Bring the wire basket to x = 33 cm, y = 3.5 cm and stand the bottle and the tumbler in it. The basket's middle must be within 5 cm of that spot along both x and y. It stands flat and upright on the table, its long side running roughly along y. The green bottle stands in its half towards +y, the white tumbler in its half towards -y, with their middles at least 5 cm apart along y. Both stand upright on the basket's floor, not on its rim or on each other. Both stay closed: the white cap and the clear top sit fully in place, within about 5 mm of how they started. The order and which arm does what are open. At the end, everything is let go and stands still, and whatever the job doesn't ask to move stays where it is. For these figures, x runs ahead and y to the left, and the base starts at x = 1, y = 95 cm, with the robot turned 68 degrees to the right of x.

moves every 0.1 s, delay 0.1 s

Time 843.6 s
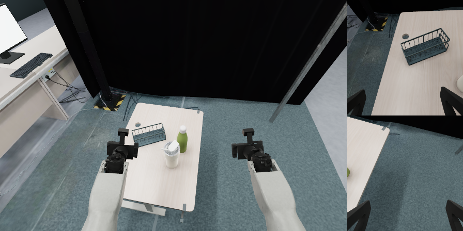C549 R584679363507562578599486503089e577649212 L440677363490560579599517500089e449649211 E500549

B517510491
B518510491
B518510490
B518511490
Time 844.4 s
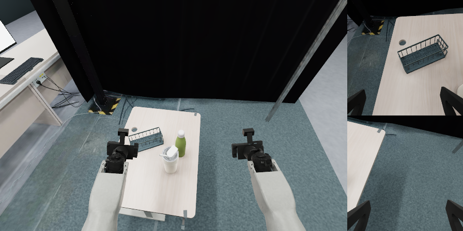C549 R588688361507562578599486503089e581657210 L444686361490560579599517499089e453657209 E500549

B518510490
B518510490
B518511491
B517511491
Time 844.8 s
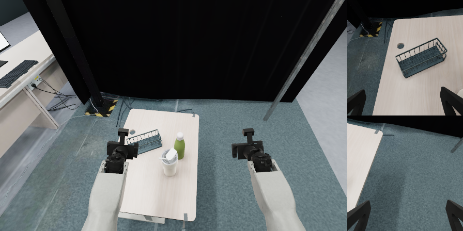C548 R583682365507562578599486503089e576652214 L439680365490560579599517499089e447651213 E500549

B517511491
B517511490
B517510490
B517510491
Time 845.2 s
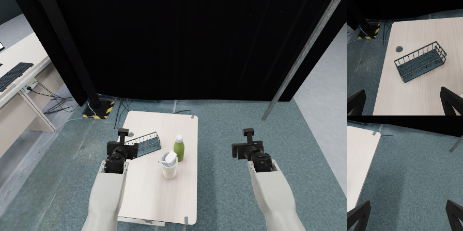C549 R585683362509562578599486500089e574652211 L441681366492560580599517497089e446652214 E500549

B517510491
B517510491
B518511491
B518511490
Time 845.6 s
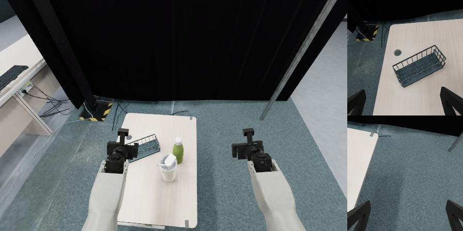C549 R585686363507562578599486503089e578655212 L441684362490560579599517499089e450655211 E500549

B518511490
B517511490
B517510491
B517510491
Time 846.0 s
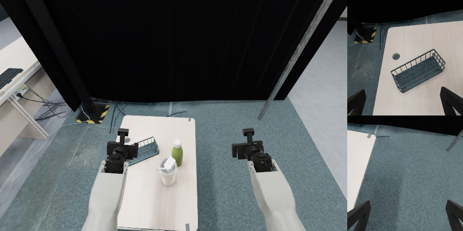C549 R583684369506562578599486503089e576654218 L438682368490560579599517500089e448654216 E500549

B517510491
B517511491
B517511491
B517511491
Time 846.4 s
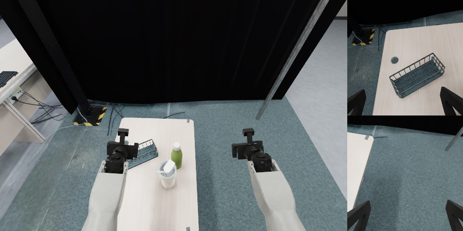C549 R581679366506562578599486503089e574648216 L437677366490560579599517500089e446648214 E500549

B517511490
B517510490
B517510490
B517510491
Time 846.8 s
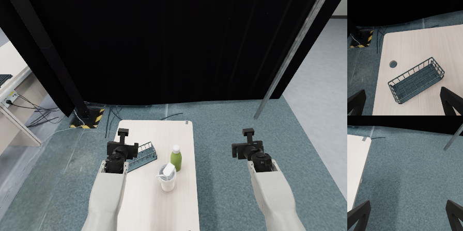C549 R585686363507562578599486502089e578655212 L441684363491560579599517499089e450655211 E500549

B517511491
B518511491
B518511490
B518511490
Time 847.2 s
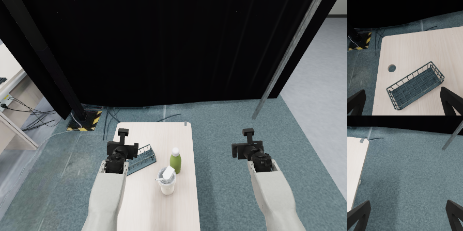C548 R583684364506562578599486503089e577654213 L439682364490560579599517500089e449654212 E500549

B517511490
B517511491
B517510491
B517510491
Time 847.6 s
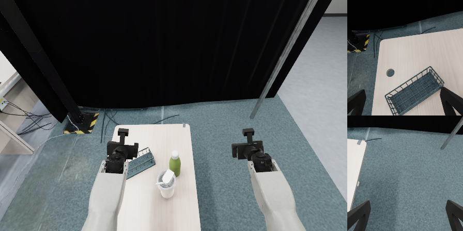C549 R586685368507562578599486502089e579655217 L442683368491560579599517499089e451655217 E500549

B517510490
B517511490
B517511490
B517511491
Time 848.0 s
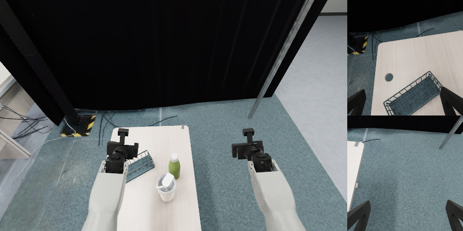C548 R585684363507562578599486502089e577653213 L441682365491560580599517499089e449653213 E500549

B517511491
B517511491
B513508494
B508506496
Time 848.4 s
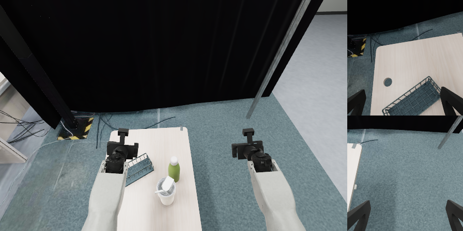C549 R586683363506562578599486503089e579653212 L442681363490560579599517500089e451653210 E500549

B504504498
hold
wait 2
L501506493501501500500
L502511486
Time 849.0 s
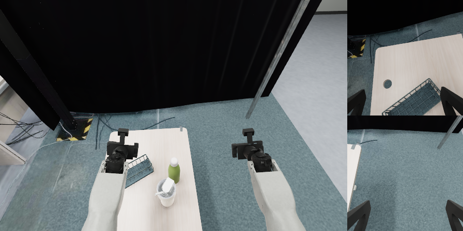C549 R584685365506562578599486504089e579654214 L440683363490560580599517501089e450654210 E500549

L502518478501502499500
L503522473501503499500
L504522473502503499500
L503522473502503499500
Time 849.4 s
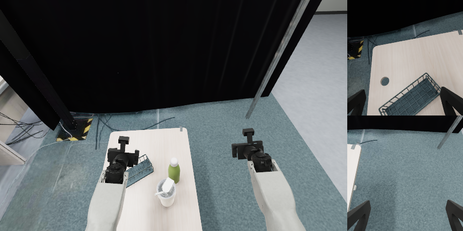C549 R584685365506562578599486504089e579654214 L441689356492558581599516498089e450654203 E500549

L505521474502503499500
L504520474502503499500
L504521473501502499500
L504521474501502499500
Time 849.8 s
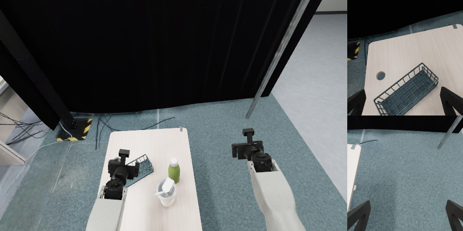C549 R584685365506562578599486504089e579654214 L443696346496555583599515495089e450653193 E500549

L505520474502503498500
L506520474502503498500
L506522473501503499500
L507523473501502499500
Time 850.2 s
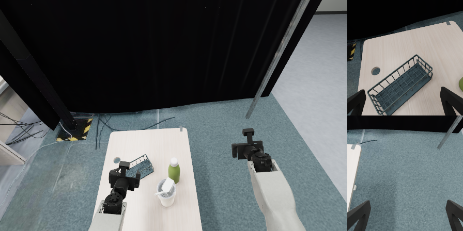C549 R584685365506562578599486504089e579654214 L445704336500552585599514492089e449651184 E500549

L507521475502502499500
L507521475502502499500
L508521474502503498500
L508522474502503498500
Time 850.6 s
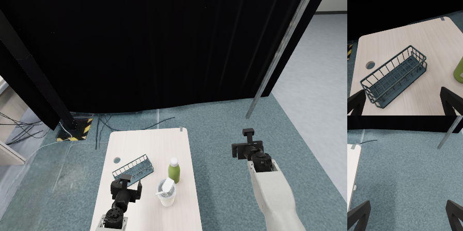C549 R584685365506562578599486504089e579654214 L448711327504549587599512489089e449648177 E500549

L508522474
L510521475501502499500
L511520476502502498500
L511521476502502498500
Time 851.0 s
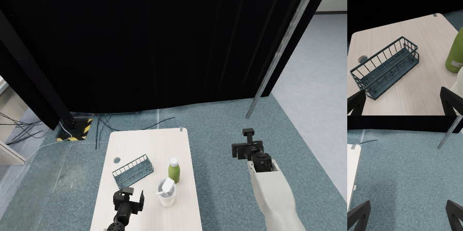C549 R584685365506562578599486504089e579654214 L451718319507547588598511486089e450647172 E500549

L512521476502501498500
L513520476502501498500
L514520477503502498500
L514520477503502499500
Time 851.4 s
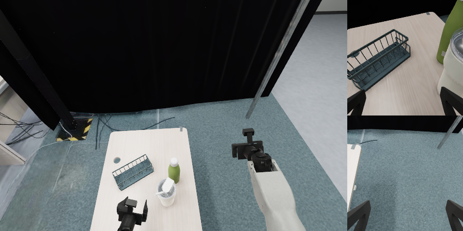C549 R584685365506562578599486504089e579654214 L456725310510543590598509485089e452645168 E500549

L514520478503502499500
L515520479503502498500
L516520479503502498500
L516520480504502498500
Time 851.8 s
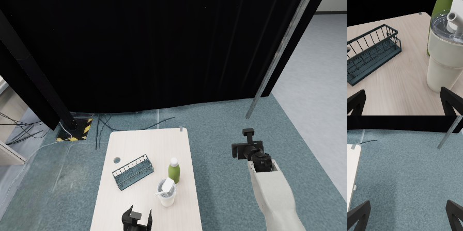C549 R584685365506562578599486504089e579654214 L462733301514538591598507482089e454645167 E500549

L517520481506503497500
L518521483506504496500
L520520488508505495500
L522517494510506495500
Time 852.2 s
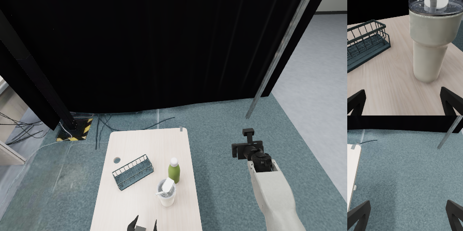C549 R584685365506562578599486504089e579654214 L469741294520530593597505478089e456646169 E500549

L523517500511507494500
L522515503511507493500
L513510506507504495500
L509506511504502498500
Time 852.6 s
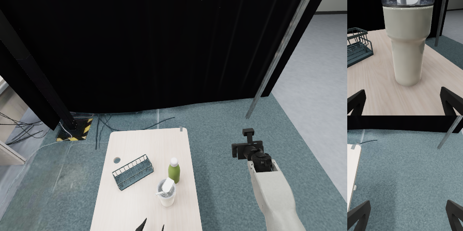C549 R584685365506562578599486504089e579654214 L477748292531515594595501469089e457650179 E500549

L509503513504502498500
L509503510503502498500
L506501510
L503500509
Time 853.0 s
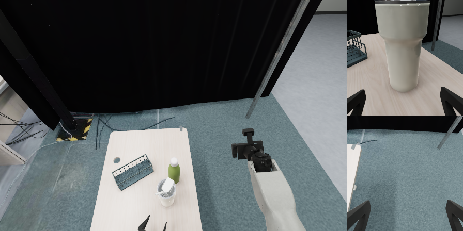C549 R584685365506562578599486504089e579654214 L480749296533510594594500466089e459652187 E500549

L503499506
L503500505
L504500505
L503500505
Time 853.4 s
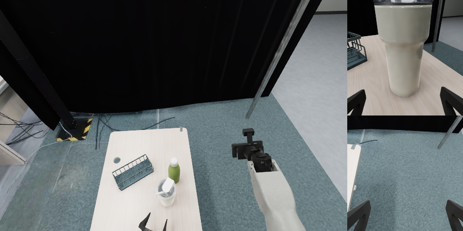C549 R584685365506562578599486504089e579654214 L481749299533510594594500467089e459652189 E500549

L503499506
L504500507
L503500505
L502500503
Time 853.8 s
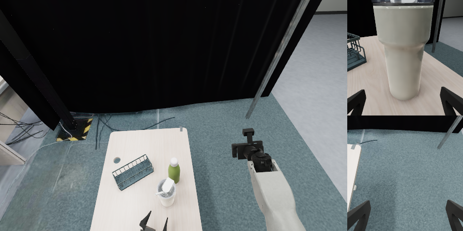C549 R584685365506562578599486504089e579654214 L481749301533509594594500467089e460653190 E500549

hold
hold
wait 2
L505500509
L508499518
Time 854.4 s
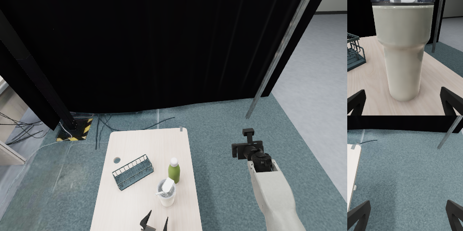C549 R584685365506562578599486504089e579654214 L482749301533510594594500467089e460653192 E500549

L511497527
L512497532
L512499534
L512501533
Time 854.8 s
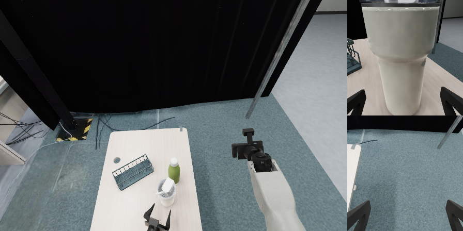C549 R584685365506562578599486504089e579654214 L486749310534509594594500466089e463654199 E500549

L511502529
L509502526
L507501518
L504500512
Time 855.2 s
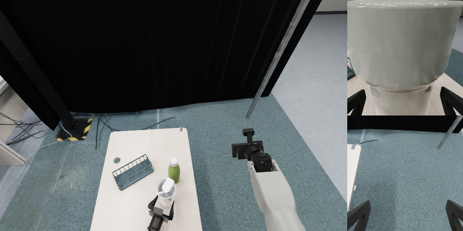C549 R584685365506562578599486504089e579654214 L489750321534509594594500466089e466655209 E500549

L503500509e496500509
L503503506e496500508
L501502508
L499501509
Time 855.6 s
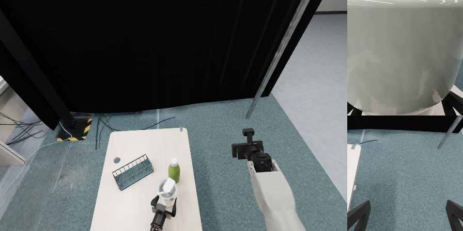C549 R584685365506562578599486504089e579654214 L492751324533510594594499467089e466655214 E500549

L500498507500499500460
L499498503500499500460
L499500500500500500460
L499500499500500500460
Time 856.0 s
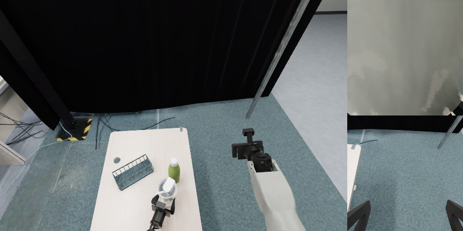C549 R584685365506562578599486504089e579654214 L492751326533510594594500467080e466655216 E500549

L499500500501500500460
L499492500
L500482501
L505475495
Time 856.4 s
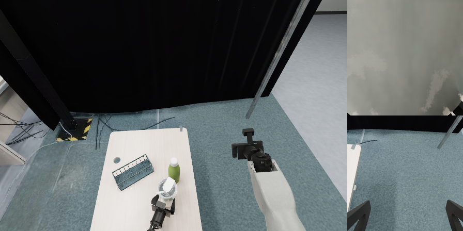C549 R584685365506562578599486504089e579654214 L492749326533511594594499467080e465654211 E500549

L509473489501502500490
L514477484501504500490e488498466
L518481481502505500490
L519487481501506500490
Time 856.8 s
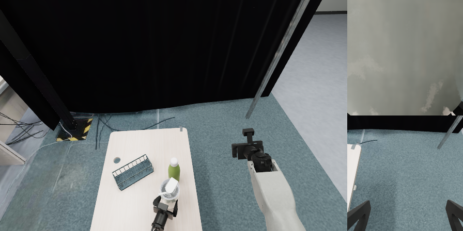C549 R584685365506562578599486504089e579654214 L498742319538512592593500462080e462654199 E500549

L518489483501506500490
L520491483502508499490
L524494482502510499490
L521498483502511500490
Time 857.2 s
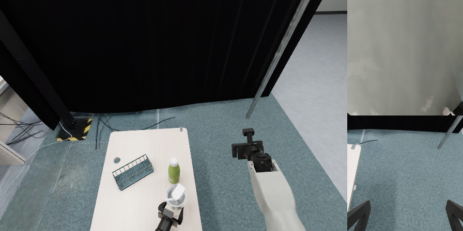C549 R584685365506562578599486504089e579654214 L505740313545512588589499455080e461653194 E500549

L520500484502512500490
L517505487502513499490
L513509491502512499490
L507505498503508499490
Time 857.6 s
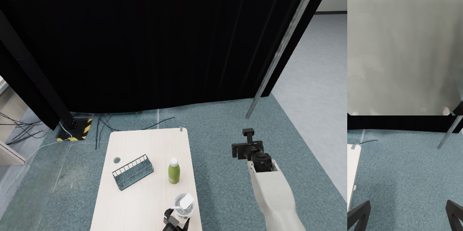C549 R584685365506562578599486504089e579654214 L513744304561513579579499439080e459653194 E500549

L504503504503505499490
L504504504502504499490
L503502504502503499490
L504499504
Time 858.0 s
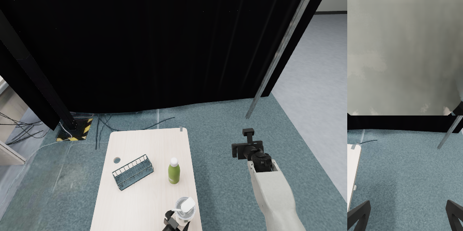C549 R584685365506562578599486504089e579654214 L514748302567513573574499433080e459654200 E500549

L503500505
L503499505
L503498505
L503498506
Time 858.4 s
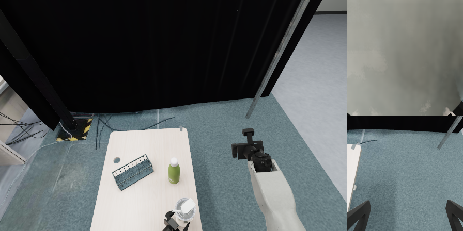C549 R584685365506562578599486504089e579654214 L514750302567513573574499433080e460654202 E500549

L503498505
L503500505
L503503504
L502501504
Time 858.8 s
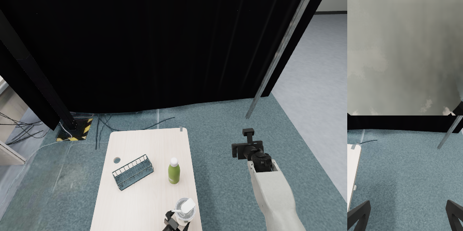C549 R584685365506562578599486504089e579654214 L514751303567510574574500433080e461655205 E500549

L502500503
hold
hold
hold
L501500500500500500514
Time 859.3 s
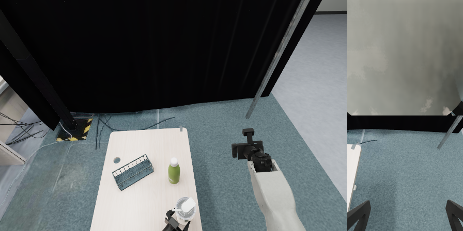C549 R584685365506562578599486504089e579654214 L515751304567510574574500433080e462655206 E500549

L500500500500500500510
L501500500500500500509
hold
hold
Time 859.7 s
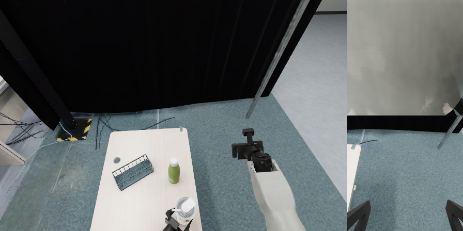C549 R584685365506562578599486504089e579654214 L515751304567510573574500433088e461655206 E500549

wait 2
R494506497501497500500 L494500494
R487512494502495501500 L487499487
R481519490502492501500 L481498480
R481526486501491501500 L475502473
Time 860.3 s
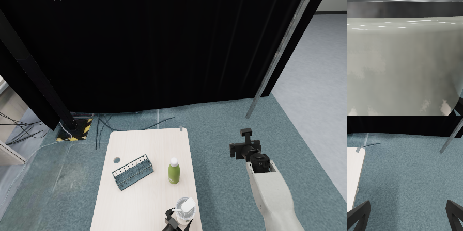C549 R580685366502559581599487508089e579654213 L514748303567508574574500433088e460654203 E500549

R482527485501491501500 L472503472498500502500
R482525487502492501500 L474501474
R480523488502491502500 L472497483496502504487
R480524488501490502500 L470496492493503507487
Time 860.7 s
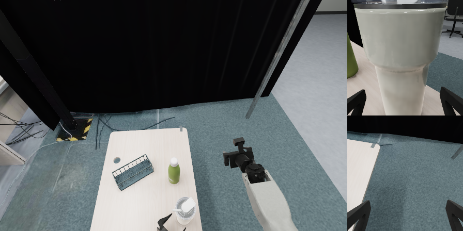C549 R570696360488556582597489521089e582654208 L504749291568513572573499432083e451653193 E500549

R482524487502490501500 L467494502491504509483
R483524488502490502500 L466494508490504511490
R481525487502489502500 L468493512490505512485
R481524488502489502500 L471493513490505512490
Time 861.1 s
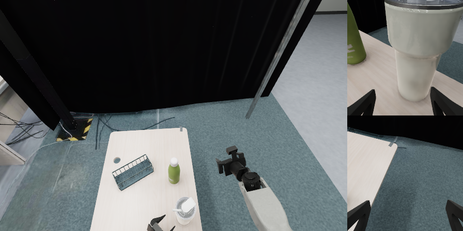C549 R563703357476553581594490534089e585653206 L494747294568530567570499429063e440650187 E500549

R482523488502488502500 L472494514490505512485
R482523488502488502500 L473494515490505513490
R483523489502488503500 L474495517490505513494
R482522490502487503500 L474495520491505513500
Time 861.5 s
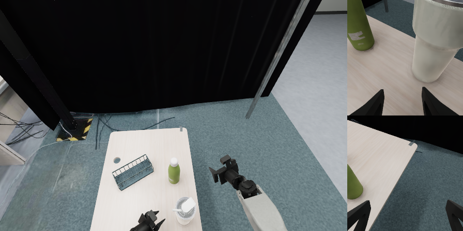C549 R553714350458549576586493551089e589653207 L482746299565554554565498424045e429647189 E500549

R481521492502487503500 L475493524493504512500
R482519495502487503500 L475492524494503510500
R481519496502488504500 L476494523495503508500
R481519495503488504500 L477495522495502508500
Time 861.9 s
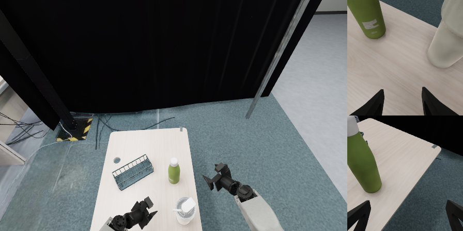C549 R544723346441544568574496567089e590653211 L473743308559567545561499421045e422646195 E500549

R480520495502488504500 L477494524496502507500
R479520496502487504500 L477494523497502506500
R479518498502488505500 L477494524497502506500
R479517500502488505500 L476495523497501506500
